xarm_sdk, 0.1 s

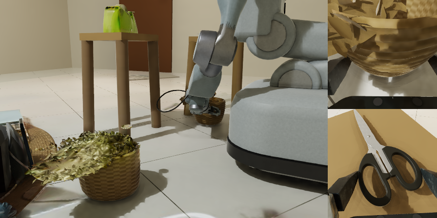R 216 -547 470, 72 -21 -66, -28 -96 0, 91. L 240 -246 54, 11 -88 -47, -99 -13 1, 101. Camera -152 1068 401, 43 -88 -23, -90 -44 0
right.set_servo_cartesian([216.2, -547.2, 470.4, -179.9, -48.9, -16.5])
right.set_gripper_position(761)
left.set_servo_cartesian([240.4, -246.5, 53.8, 178.2, -61.9, -80.7])
left.set_gripper_position(845)

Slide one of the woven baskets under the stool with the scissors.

right.set_servo_cartesian([217.6, -547.1, 458.9, -179.8, -49.1, -16.7])
right.set_gripper_position(420)
left.set_servo_cartesian([245.4, -281.8, 51.5, 178.8, -61.2, -80.7])
left.set_gripper_position(848)
